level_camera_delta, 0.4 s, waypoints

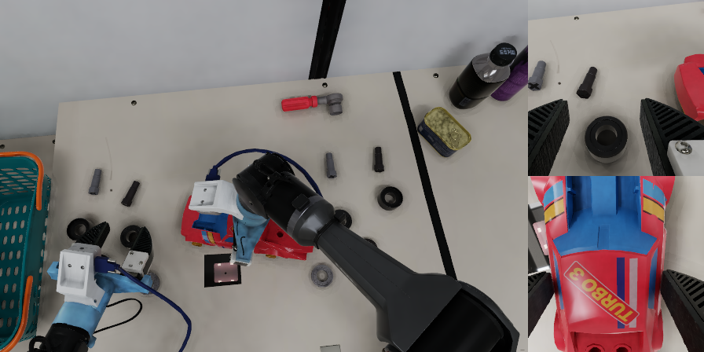R -39 674 148, -15 99 1, 16 2 99, 95. L -261 659 125, 13 46 88, 99 0 -14, 61. Camera 723, -1 94 33, 100 1 0

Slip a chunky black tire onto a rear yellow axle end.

R514374557513534535459 L500500500500500500499
